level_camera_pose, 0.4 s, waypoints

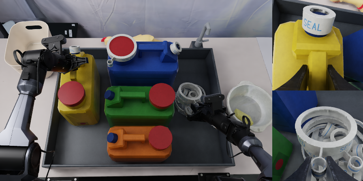R 255 804 308, -34 67 66, 94 19 29, 18. L -227 679 424, 15 87 47, 98 -20 6, 24. Camera 920, 1 91 42, 100 -1 0
R564701327466567566594519529018 L443670356515587547598480506024

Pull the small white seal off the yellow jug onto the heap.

R564701327466567566594519529062 L443670356515587547598479507076
